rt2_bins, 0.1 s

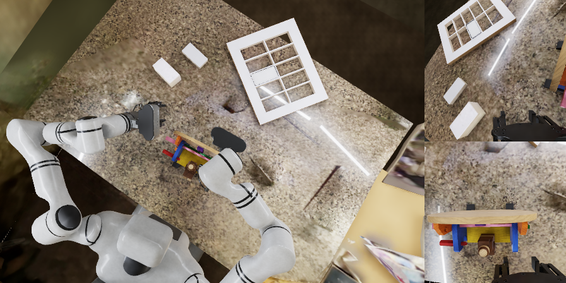R 288 -54 214, -10 5 -99, 1 -100 -6, 44. L 395 197 164, 47 -17 -87, -83 -42 -37, 47. Camera 292 -54 1163, 10 5 -99, 48 -88 1

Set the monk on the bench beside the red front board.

0 129 124 128 128 127 127 73 128 128 128 128 128 128 60
